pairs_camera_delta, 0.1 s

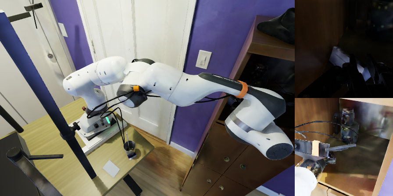R 467 23 720, 25 -39 89, 96 20 -19, 25. Camera 811, 0 -74 -67

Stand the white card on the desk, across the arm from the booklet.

position x=+0 y=+9 z=+5 rotation rx=-0.4 ry=+0.6 rz=-0.5 grip=-1
